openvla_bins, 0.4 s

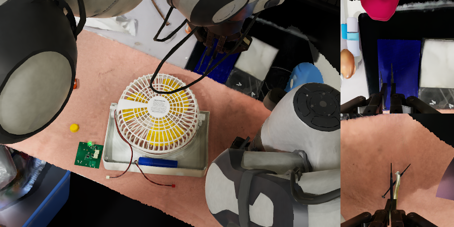R 163 110 871, -4 34 94, 85 51 -15, 4. L 90 -131 948, -7 38 92, 89 44 -11, 10. Camera 867, 4 -34 -94

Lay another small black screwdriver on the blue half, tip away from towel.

128 128 128 128 128 128 0 128 128 128 128 128 128 29
